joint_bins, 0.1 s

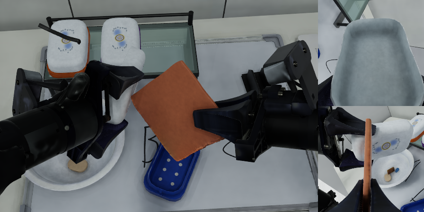R joints 25 64 -51 65 45 -49, 231 -58 327, 35 85 -39, 73 -51 -45, 5. L joints -39 69 -52 -13 17 -77, 280 48 298, 62 -62 -48, 37 -31 87, 77. Camera 2 7 729, 52 -2 -85, -5 -100 -1

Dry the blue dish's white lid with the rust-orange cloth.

124 136 126 131 128 122 0 128 128 128 128 128 128 167
